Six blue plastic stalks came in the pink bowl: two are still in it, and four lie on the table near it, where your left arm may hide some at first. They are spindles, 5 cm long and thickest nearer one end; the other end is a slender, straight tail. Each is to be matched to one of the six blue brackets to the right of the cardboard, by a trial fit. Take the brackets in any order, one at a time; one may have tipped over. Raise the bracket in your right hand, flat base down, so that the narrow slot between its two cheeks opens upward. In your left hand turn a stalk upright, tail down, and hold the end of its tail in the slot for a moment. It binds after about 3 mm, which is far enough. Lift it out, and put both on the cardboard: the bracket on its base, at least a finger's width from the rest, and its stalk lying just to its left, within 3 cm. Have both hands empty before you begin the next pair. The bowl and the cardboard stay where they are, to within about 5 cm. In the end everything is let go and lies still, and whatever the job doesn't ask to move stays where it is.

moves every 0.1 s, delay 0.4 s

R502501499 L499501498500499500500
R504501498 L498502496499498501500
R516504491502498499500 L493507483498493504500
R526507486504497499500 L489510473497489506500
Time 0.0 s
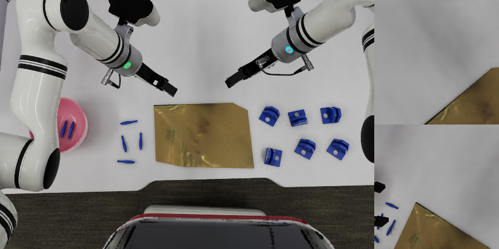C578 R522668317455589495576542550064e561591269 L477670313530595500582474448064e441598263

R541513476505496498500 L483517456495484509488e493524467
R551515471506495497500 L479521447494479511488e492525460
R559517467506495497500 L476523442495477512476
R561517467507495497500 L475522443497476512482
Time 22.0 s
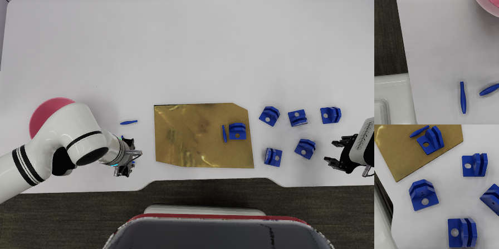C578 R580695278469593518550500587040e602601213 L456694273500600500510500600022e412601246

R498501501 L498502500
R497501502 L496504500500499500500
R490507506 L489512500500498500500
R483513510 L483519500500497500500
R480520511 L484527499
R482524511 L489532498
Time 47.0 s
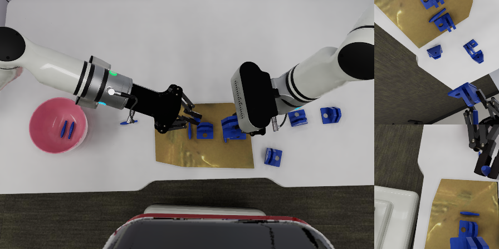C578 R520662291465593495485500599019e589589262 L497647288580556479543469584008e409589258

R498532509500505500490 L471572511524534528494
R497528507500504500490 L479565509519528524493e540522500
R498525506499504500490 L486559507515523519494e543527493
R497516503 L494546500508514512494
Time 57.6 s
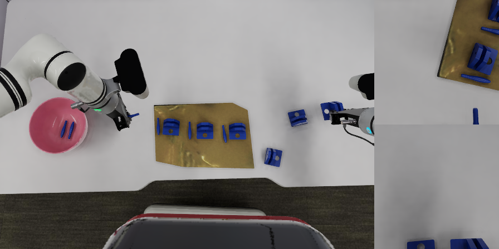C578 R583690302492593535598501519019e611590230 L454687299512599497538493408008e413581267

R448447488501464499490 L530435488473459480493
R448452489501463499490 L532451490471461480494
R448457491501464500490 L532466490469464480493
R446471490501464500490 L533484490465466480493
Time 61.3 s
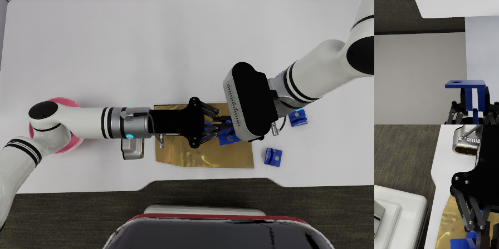C578 R516649285465593492477500597019e593572270 L514636284600500500500501600008e419606243

hold
hold
hold
hold
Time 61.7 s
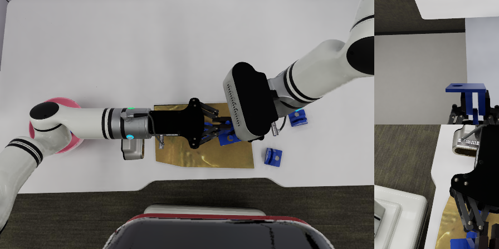C578 R516649285465593492477500597019e593572270 L514637284600500500500501600008e420606243

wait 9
L500496500
L500492500
L499492500
R501500500 L498494500501500502493
R505503499 L499498498504503506493
R510506499500501500490 L500502497506505509493
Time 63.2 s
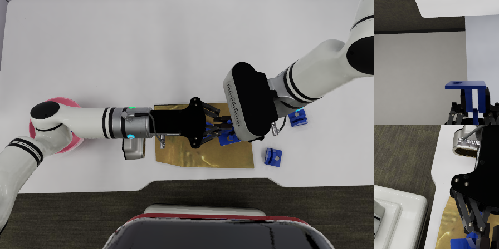C578 R516649285465593492477500597019e593572270 L514636284600499499501500600008e419606243

R521515498500503500490 L501505495513510516493
R529522497500505500490 L502506493519514522493
R536530495499506499490 L501517494527518524493
R538533495500506499490 L500531494531520525493
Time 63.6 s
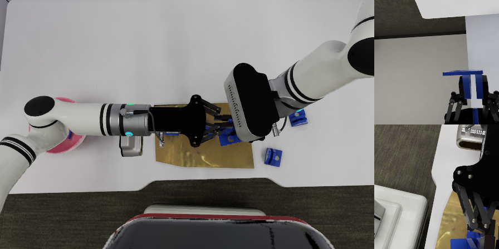C578 R517649285465593492477500597019e594572269 L514633284600504497503497600008e415604244

R537535494500507500490 L501552494532523525493
R535536493499507500490 L502564494533525524493
R527536493499508500490 L503575494533527524493
R519536493499508500490 L506576493533529523493
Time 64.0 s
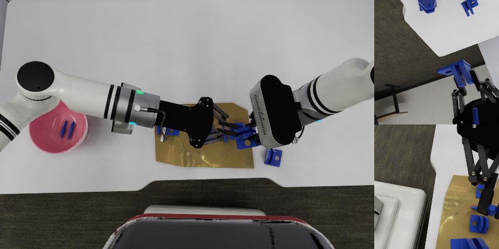C578 R527659284464593494482500598019e601576261 L516639280592535482528473592008e411595253

R508535492499506500490e498523480 L507577494532530523493e553508515
R503534493499506500490e494525482 L509576494532530523493e561514506
R497528493500505501490 L509569493526524519493
R498524493500504501490 L511559492519520514493
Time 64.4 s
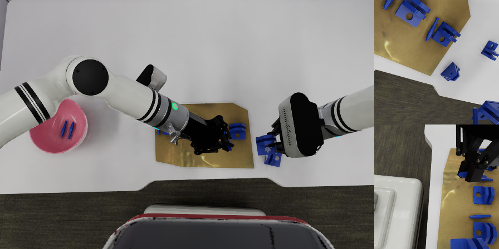C578 R539673282464593497491500600019e608581251 L515667277565573479569455556008e421590264

R498515496 L507543496511511508493
R499508497 L507529494504505503493
R499502499 L503518498
L501512497
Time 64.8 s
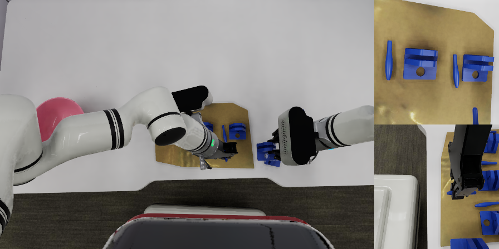C578 R541685280464593500498500600019e606589245 L515698276533594495594467509008e442594266

L501506498
L501504498
L501500499500500499514
L501497499500500499510
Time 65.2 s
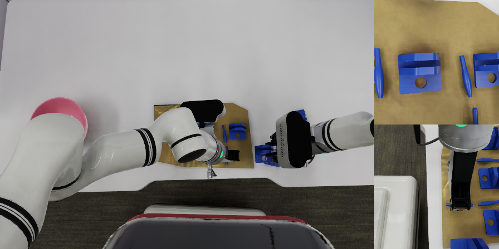C578 R541688279464593500500500600019e605591244 L517709275528596500596472499008e452598262

L499497501500500500507
L497500501
hold
hold
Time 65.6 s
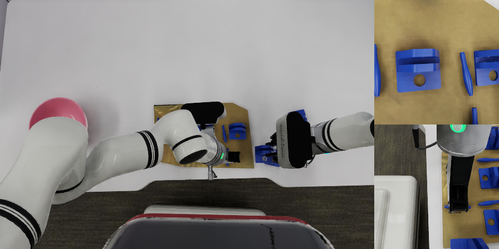C578 R541688279464593500500500600019e605591243 L518710275529596499596471499013e453599261

hold
R498500500 L499497501
R496500500 L498493500
R487502500 L496478501
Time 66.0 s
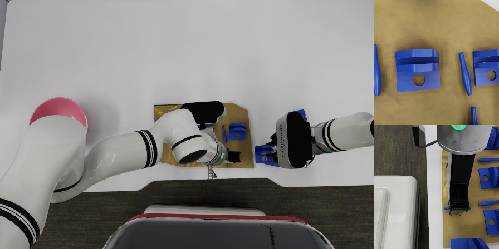C578 R541688279464593500500500600019e605591243 L517709275528596499596472499017e452599262

R479504500 L493465502
R475513500 L481455506
R475521500 L471452508502501502500
R480529500 L452464512502502504500
R485532500 L440477514502504505500
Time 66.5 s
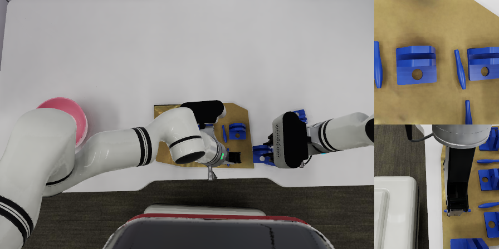C578 R538689279464593500501500600019e604593244 L517703274529596499596471500017e448596264

R493528499 L427491514502502506500e447487494
R494521499 L425497512501502506500e447491487
R496514500 L424501509501502506500
R497509499 L425501509501501506500
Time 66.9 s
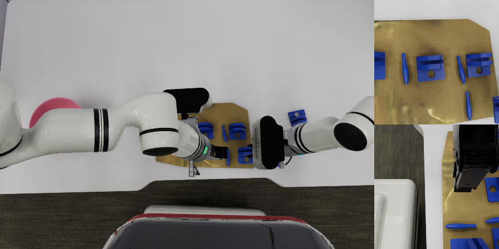C578 R531698279464593500500500600019e596598246 L505687276526596499596474496017e434587271

R497504500 L425501509500502506500
R498501500 L425500510500502506500
R498500500500501500514 L425500511501501505500e465484478
R499499500500501500509 L424500509501501505500e469487475
